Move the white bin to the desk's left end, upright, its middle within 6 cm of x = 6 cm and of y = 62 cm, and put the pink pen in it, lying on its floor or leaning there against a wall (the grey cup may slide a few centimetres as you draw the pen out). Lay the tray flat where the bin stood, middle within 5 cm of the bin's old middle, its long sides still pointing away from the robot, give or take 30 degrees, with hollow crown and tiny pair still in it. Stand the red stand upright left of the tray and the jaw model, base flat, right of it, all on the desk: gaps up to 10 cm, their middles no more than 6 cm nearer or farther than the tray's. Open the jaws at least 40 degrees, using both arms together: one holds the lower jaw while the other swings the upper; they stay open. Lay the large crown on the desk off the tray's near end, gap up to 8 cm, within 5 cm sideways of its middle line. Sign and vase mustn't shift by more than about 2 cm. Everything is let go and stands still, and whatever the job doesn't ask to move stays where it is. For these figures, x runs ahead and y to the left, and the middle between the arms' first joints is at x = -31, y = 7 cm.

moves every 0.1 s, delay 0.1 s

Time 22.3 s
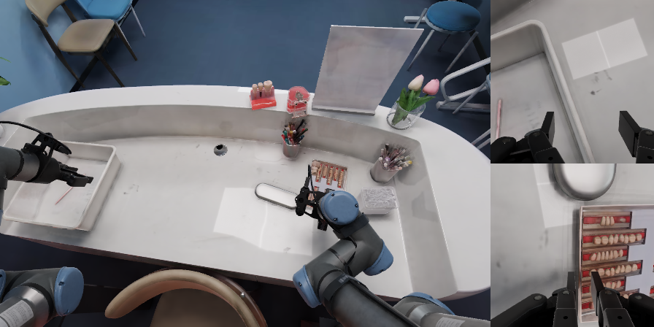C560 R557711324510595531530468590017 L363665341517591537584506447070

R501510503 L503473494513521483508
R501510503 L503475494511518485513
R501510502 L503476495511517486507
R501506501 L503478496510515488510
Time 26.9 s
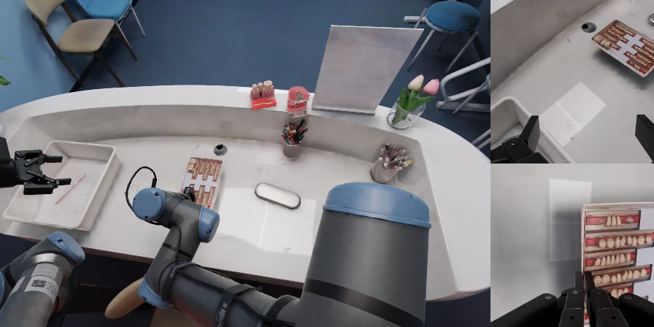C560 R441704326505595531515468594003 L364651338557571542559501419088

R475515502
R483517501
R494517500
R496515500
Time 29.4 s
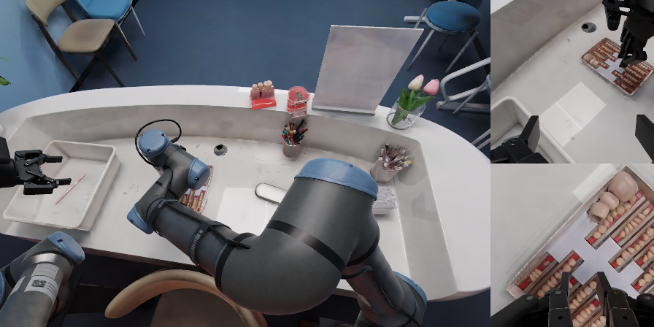C560 R431705351491599506587505549032 L364651338557571542559501419088

R495497541493535509500
R495497540493535508507
R496497540493535508500
R497498534494529507506
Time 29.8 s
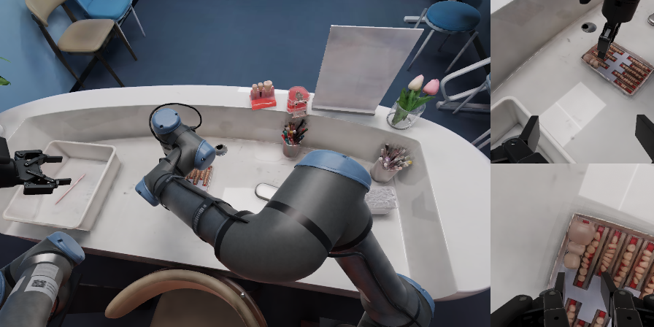C560 R429704366482598503598517506039 L364651338557571542559501419088

R498499527495523506500
R498499515498512503500
R499499506499505501500
hold
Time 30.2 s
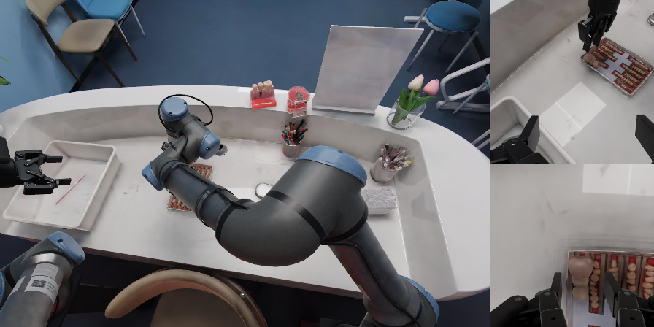C560 R429704373478598503596522485041 L364651338557571542559501419088

hold
hold
hold
R497508500
R495517500
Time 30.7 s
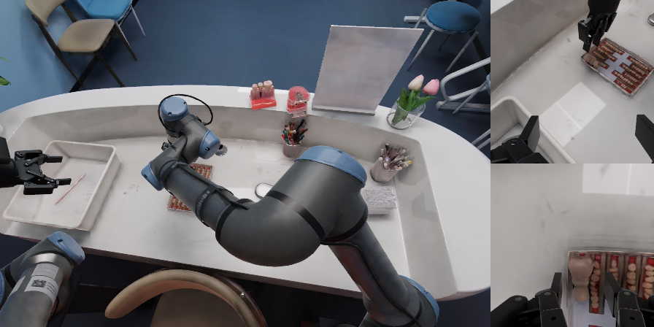C560 R429704373478598503596522485041 L364651338557571542559501419088

R495521501
R496518501
R498514500
R498510500
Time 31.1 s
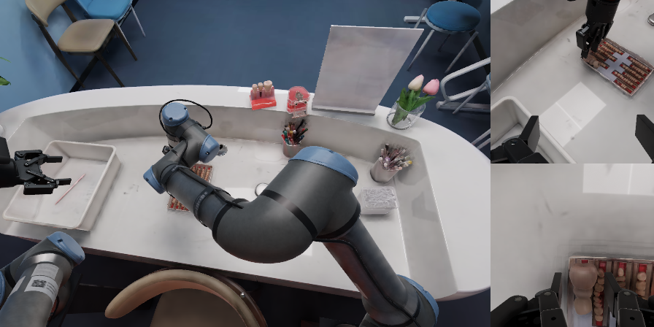C560 R427711373478598503596522485041 L364651338557571542559501419088

R499508500
R499508500
R499505500
R500503500
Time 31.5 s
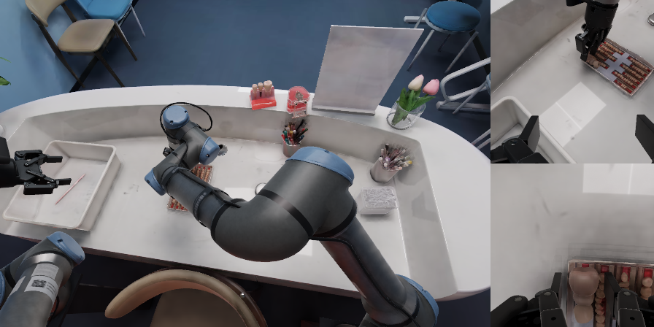C560 R426713373478598503596522485041 L364651338557571542559501419088

hold
hold
R500500500500499501460
R500500500500499501460
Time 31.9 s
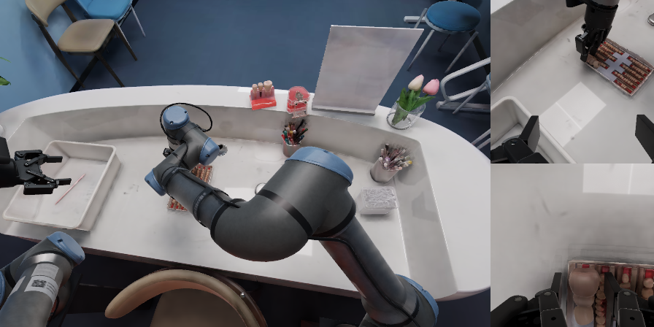C560 R426713373478598503596522485041 L364651338557571542559501419088

R500500500500499500460
R501500500500500500471
R501500500500500500471
R499500499500500500471
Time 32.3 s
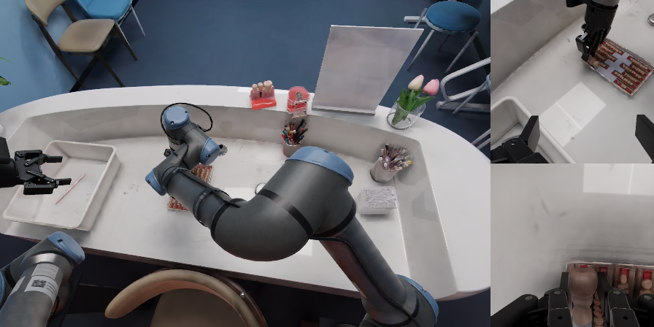C560 R427713373478597503596523486028 L364651338557571542559501419088

R500491499
R500482499
R499474500
R498472501
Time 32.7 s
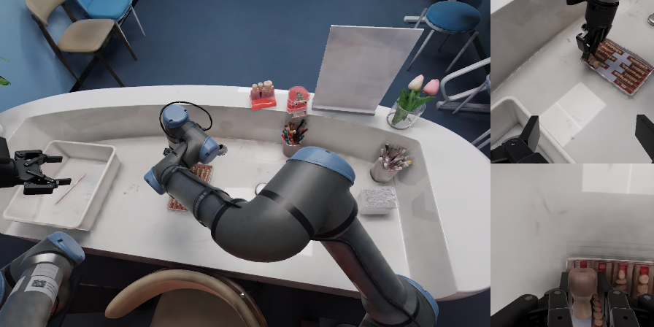C560 R427709373479598503597522486028 L364651338557571542559501419088

R499481501
R499490500
R499496500
R499497500
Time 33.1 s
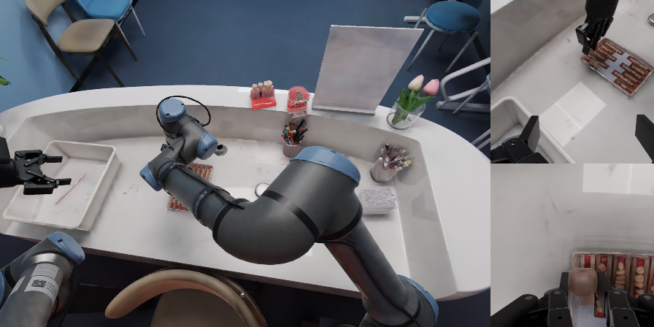C560 R427705373478598503597522486028 L364651338557571542559501419088

R499497500
R499497500
R499498500
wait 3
R501499485
R503499471
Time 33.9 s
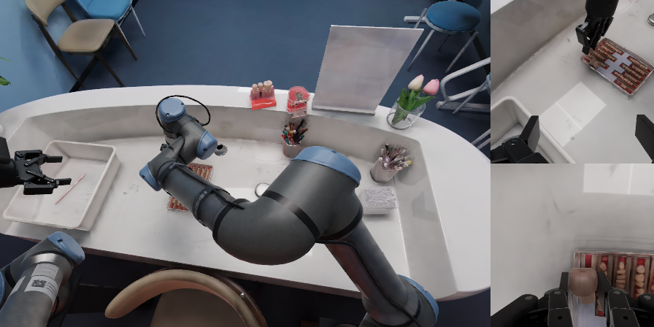C560 R426705372478598503597522486028 L364651338557571542559501419088

R505500450
R505500443
R505500436
R505500437
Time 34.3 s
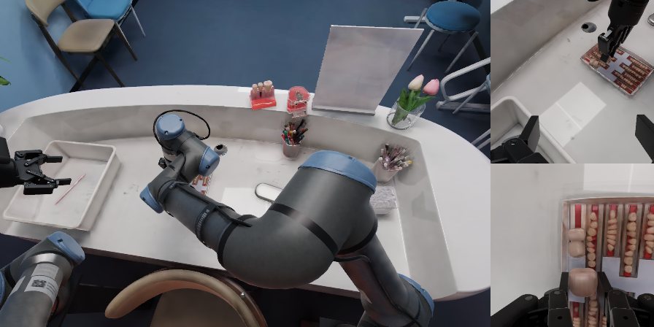C560 R428704352478598503597522486028 L364651338557571542559501419088

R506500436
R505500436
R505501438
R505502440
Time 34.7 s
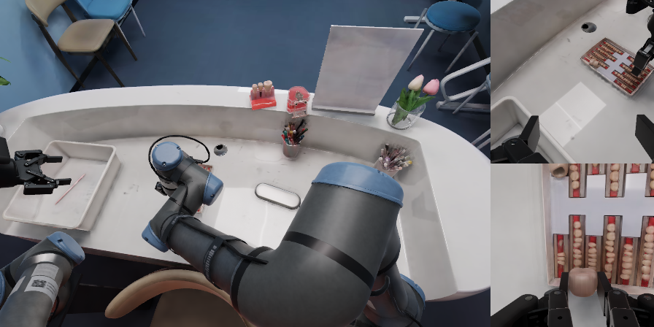C560 R430704329478597503597522486028 L364651338557571542559501419088

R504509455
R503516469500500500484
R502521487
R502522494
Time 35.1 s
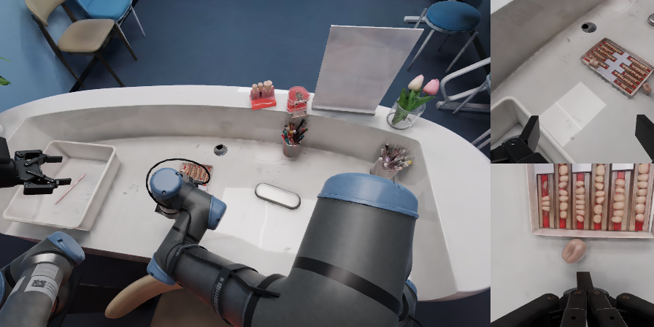C560 R431708315477597503596523486000 L364651338557571542559501419088

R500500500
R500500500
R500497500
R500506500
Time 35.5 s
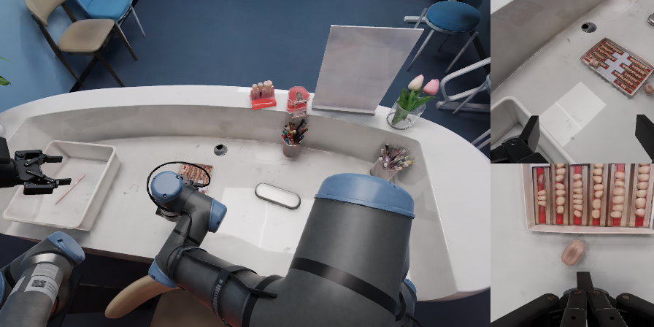C560 R430709316477597503596523486000 L364651338557571542559501419088

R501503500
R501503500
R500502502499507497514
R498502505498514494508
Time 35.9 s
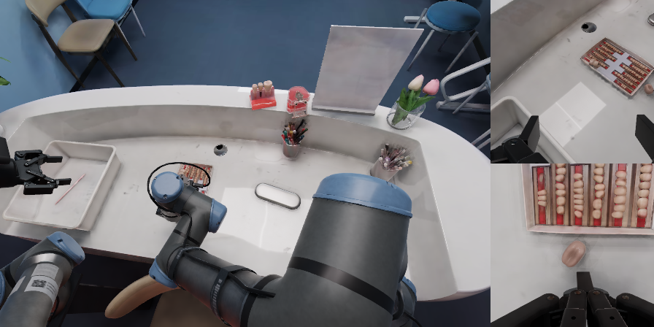C560 R431709316478598503596522485000 L364651338557571542559501419088

R496500508496523491521
R495499510495527489509
R495499510495528488524
R495500509495527488512
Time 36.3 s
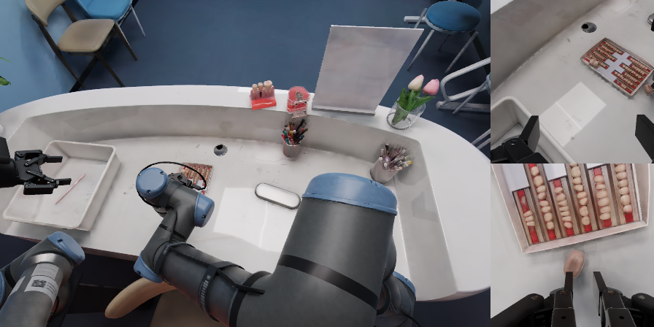C560 R429708319492600503588508454022 L364651338557571542559501419088

R497508506496518492513
R498514504498511495500
R500517502499503498500
R499515502
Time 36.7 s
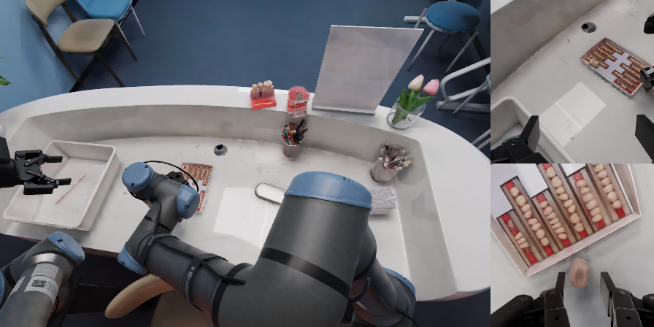C560 R428712321500600500579500439034 L364651338557571542559501419088

R500513500
R500512501
R501508500
R501505500
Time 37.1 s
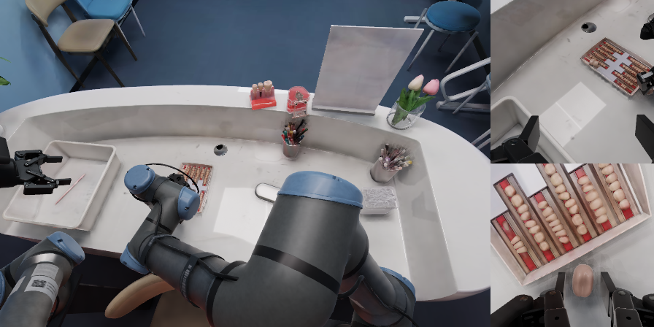C560 R428715321500600500579500439034 L364651338557571542559501419088

R501502500500500500465
R501502500500500500465
R501502500500500500466
R501501500500500500480
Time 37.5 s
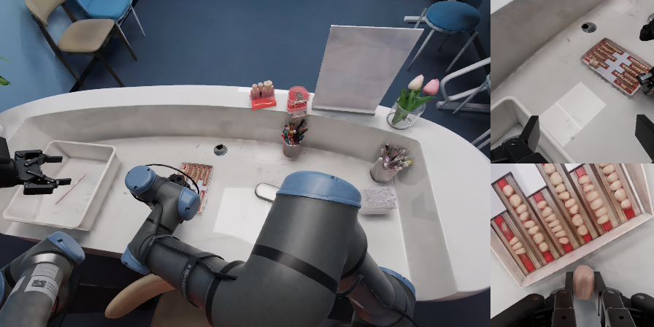C560 R428716321500600500579500439020 L364651338557571542559501419088

R501501500500500500480
R501501500500500500480
R501495500
R501489500
R501490500
R500494501
hold
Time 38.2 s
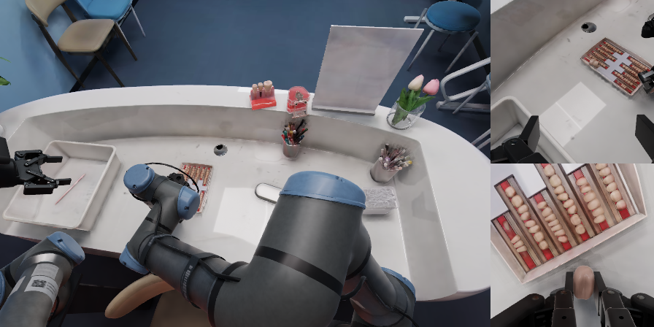C560 R428713321500600500580500439020 L364651338557571542559501419088

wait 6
R503499492
R507500483
R508502481
R506505486
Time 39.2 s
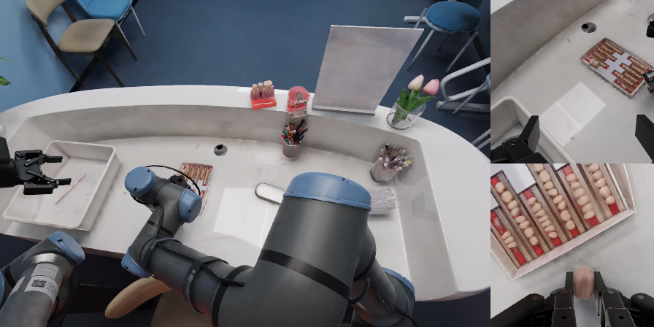C560 R430713316500600500580500439020 L364651338557571542559501419088

R502507493
R500508496
R499505499
R501505499
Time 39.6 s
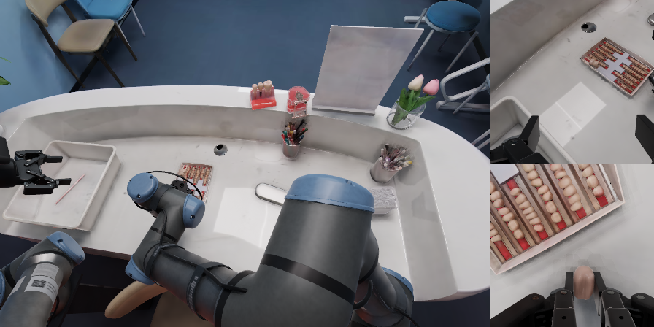C560 R431715315500600500580500439020 L364651338557571542559501419088

R500502499500500499516
R500502499500500499516
R500502500500500499516
R500502500500500500509
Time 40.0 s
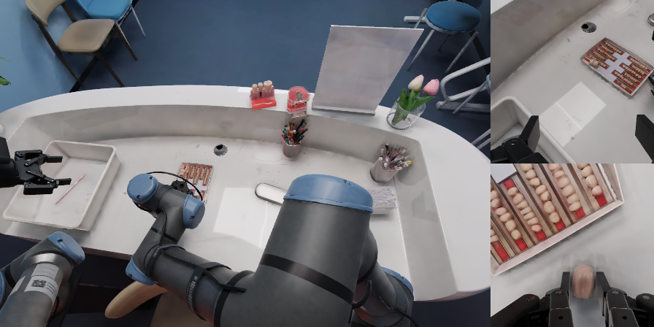C560 R431715315500600500580500439036 L364651338557571542559501419088

hold
hold
hold
hold
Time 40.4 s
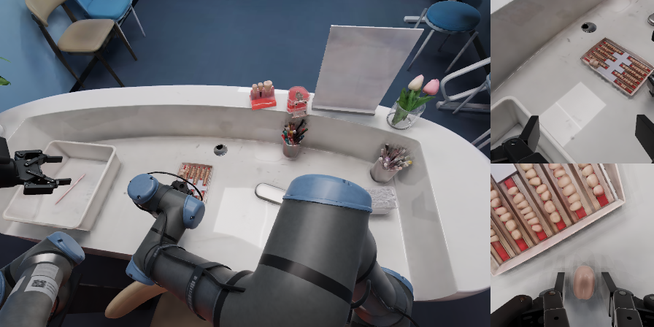C560 R431716315500600500580500439036 L364651338557571542559501419088

R501485500
R501469501
R506451509501494500500
R512446516502488500500
R522450526503478500500
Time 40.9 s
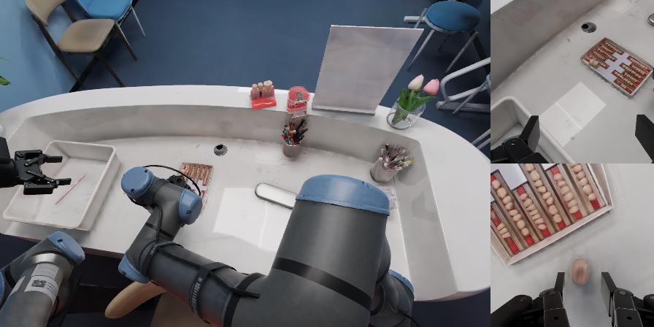C560 R433702317501600501583500445036 L364651338557571542559501419088

R527457531504471500500
R531463536505467499500
R532463537506467499500
R532464537505467499505
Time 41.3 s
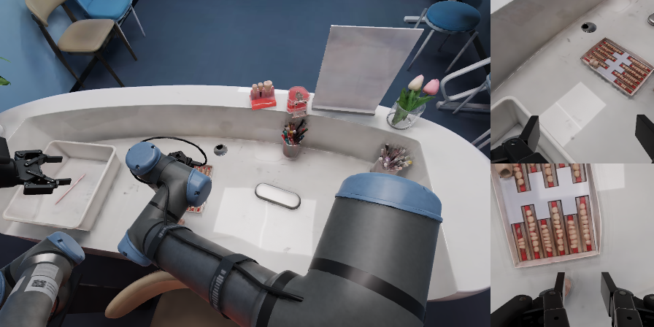C560 R444688329501600507598500480036 L364651338557571542559501419088

R533464537505467500505
R532464537505467500506
R533464538505467500500
R532464538505467499500
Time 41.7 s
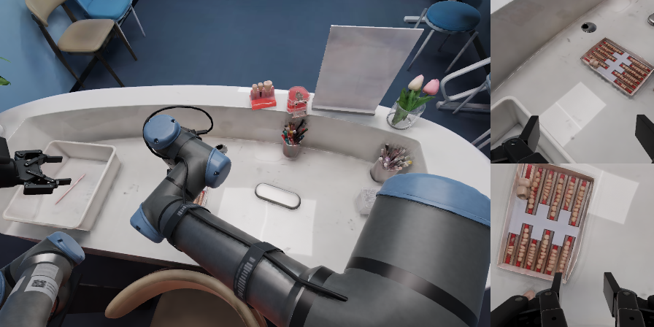C560 R456676342497599512597500523041 L364651338557571542559501419088

R533464537505467499500
R533463536505467499500
R533463537505466500500
R532464537505467500500
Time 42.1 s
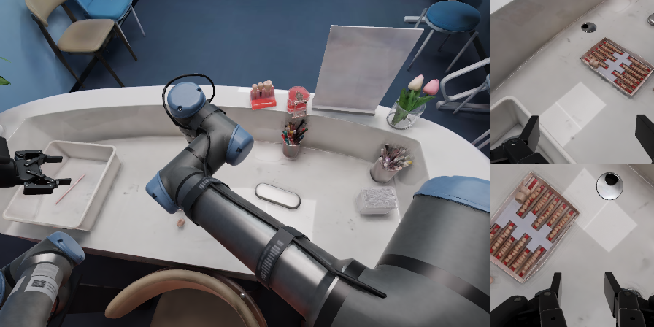C560 R468663356493598516579496561042 L364651338557571542559501419088

R533464537506467500500
R533465536506467499505
R533465537505466499505
R531469537505467499506
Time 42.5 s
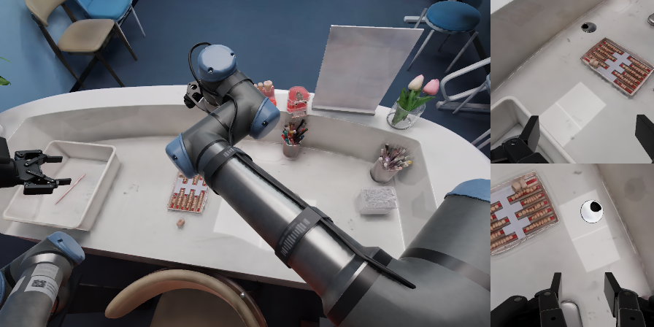C560 R480651369486597518546490588046 L364651338557571542559501419088

R530474538505467499500
R530478539505468499500
R529480541504468499500
R531484545503477499500
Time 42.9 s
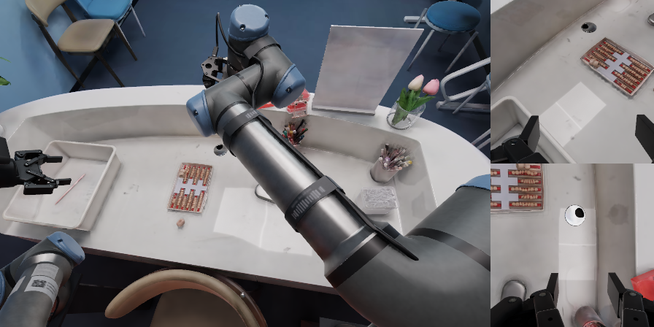C560 R491642384480597517507484599048 L364651338557571542559501419088

R532486548501485500500
R532492552500491500500
R531496553500490500500
R526501548500491500500
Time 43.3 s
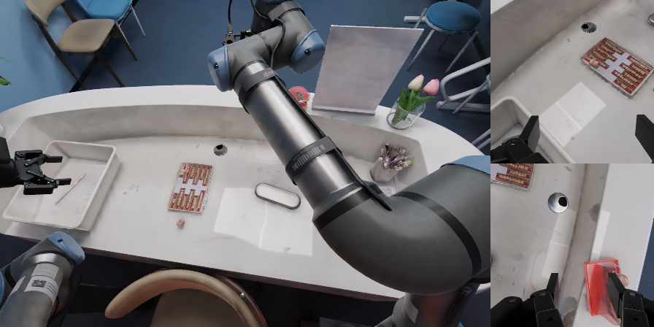C560 R502639402478597514490483598048 L364651338557571542559501419088

R522502542500492500500
R512502524500496500500
R505501510
hold
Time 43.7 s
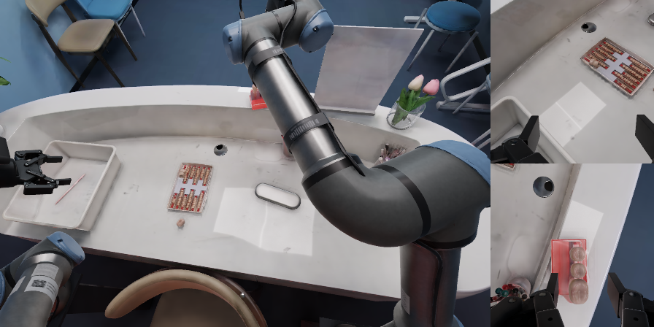C560 R508639413477597512483484597048 L364651338557571542559501419088

hold
hold
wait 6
R497510500500502501500
R493521501500503501500
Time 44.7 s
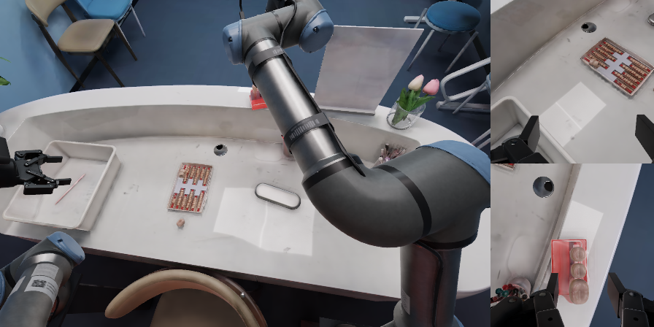C560 R508640413477596513484483597048 L364651338557571542559501419088

R492525501500504500494
R493520501500503500494
R496517501500501500494
R496514502
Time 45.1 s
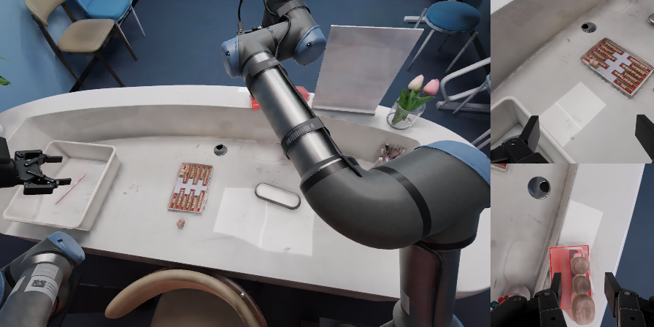C560 R505648413477596514488483598042 L364651338557571542559501419088

R498508501
R499505501
R500504500499500500460
R500502501500500500460
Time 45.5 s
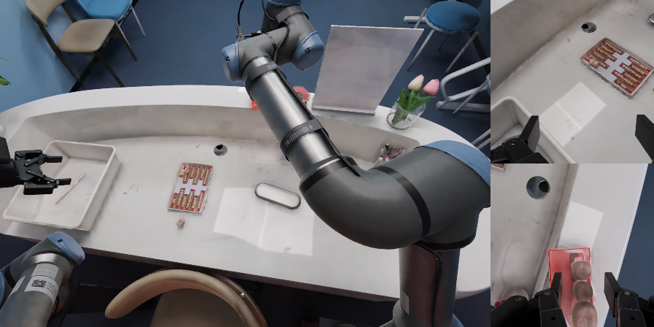C560 R505649413477596514487483598041 L364651338557571542559501419088

R500502501500500500460
R500502501500500500475
R500502500499500500478
R500502500499500500478
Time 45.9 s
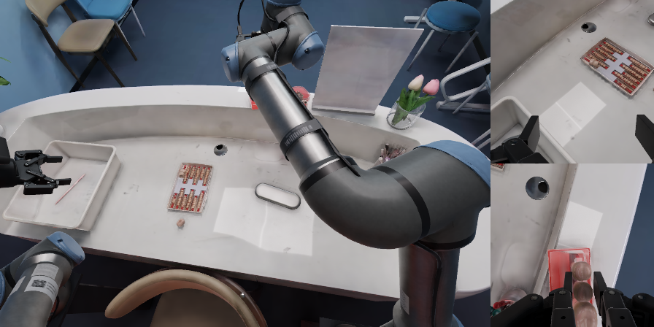C560 R504649414477596514487483598021 L364651338557571542559501419088

R500496500499500500478
R500490500
R500484500
R500483500
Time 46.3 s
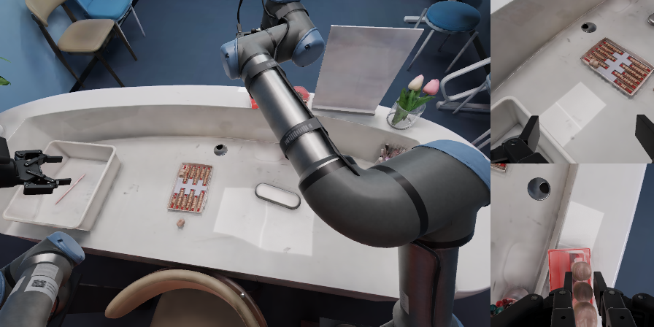C560 R505646413477596513487484598021 L364651338557571542559501419088

R500489501
R500496501
hold
hold
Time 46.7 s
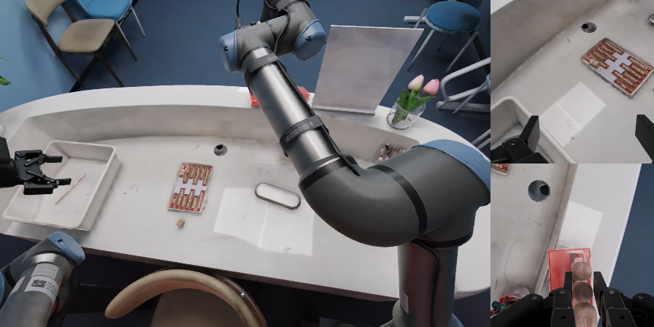C560 R505644413477596513487484598021 L364651338557571542559501419088

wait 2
R488500490500503500490
R477500480500507500490
R459499464501511500490
R452497458501513500490
R444499453501514500490
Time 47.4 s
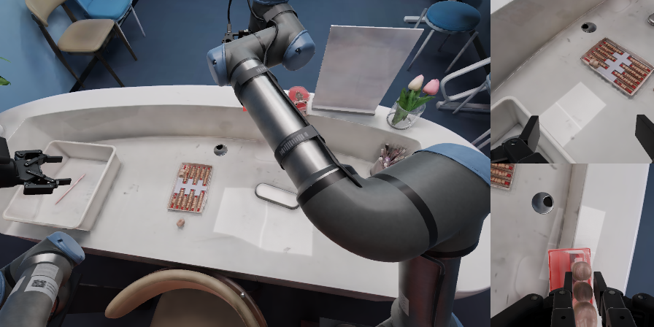C560 R492645403479596516499483599021 L364651338557571542559501419088

R444500454500515500490
R442506457500512500490
R441511461500509500490
R439520468501505500490
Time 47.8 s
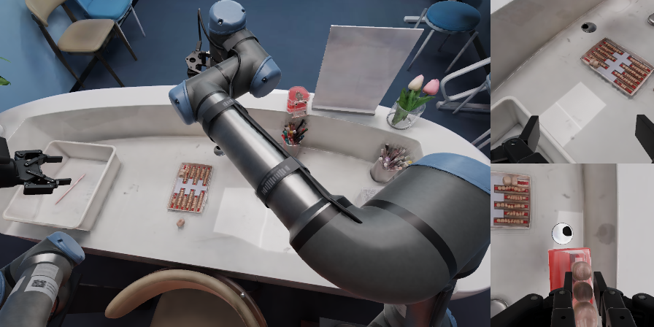C560 R471647387482596519514484598021 L364651338557571542559501419088

R439524472
R439529476
R439533477
R438534478
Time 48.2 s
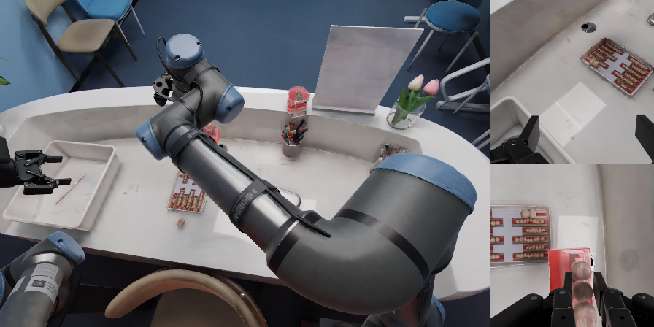C560 R449657378482596520516483597021 L364651338557571542559501419088

R438533478
R438532478
R438532478
R438532478
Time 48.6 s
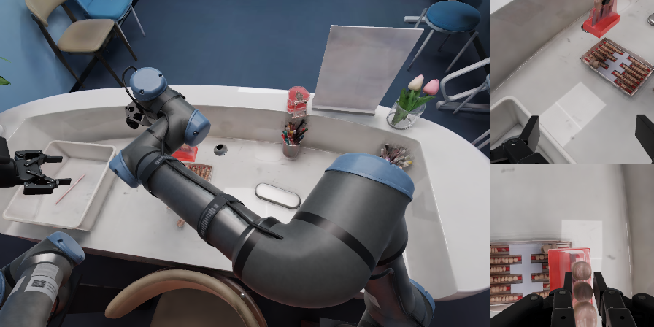C560 R426669369482596520516483597021 L364651338557571542559501419088

R438532478
R439532478
R440532479
R453530484
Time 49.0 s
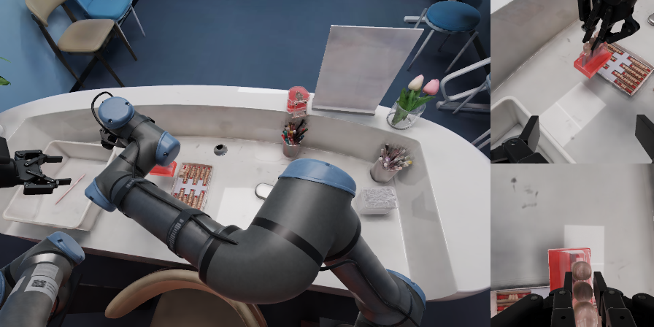C560 R404681361482596520516483597021 L364651338557571542559501419088

R465528488
R483528494
R490529496
R498525499
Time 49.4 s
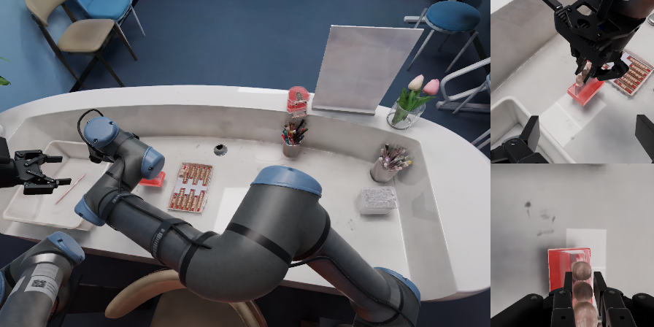C560 R395691358482596520516483597021 L364651338557571542559501419088

R499521499
R500514500
R500512500
R500507500
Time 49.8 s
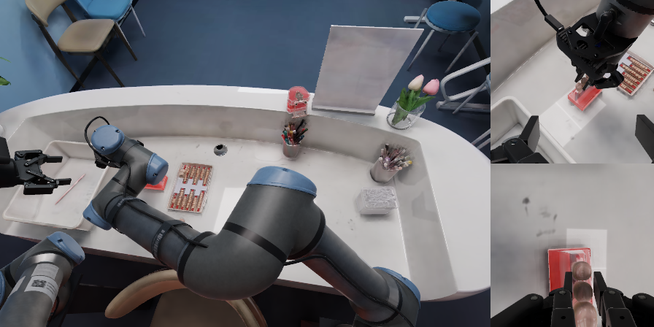C560 R395697358482596520516483597021 L364651338557571542559501419088

R500504500
R500502499500500499523
R500502499500500499523
R500502499500500499523
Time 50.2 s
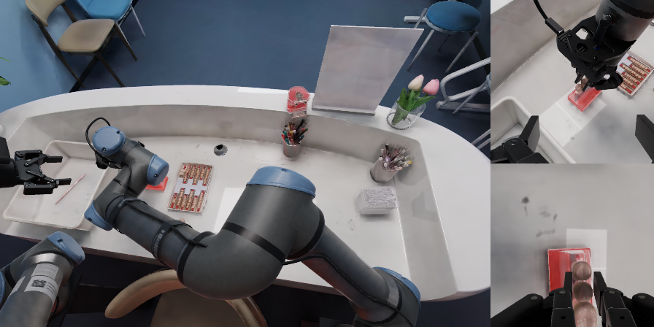C560 R395698358482596520516482597029 L364651338557571542559501419088

R499500500500500500516
hold
hold
hold
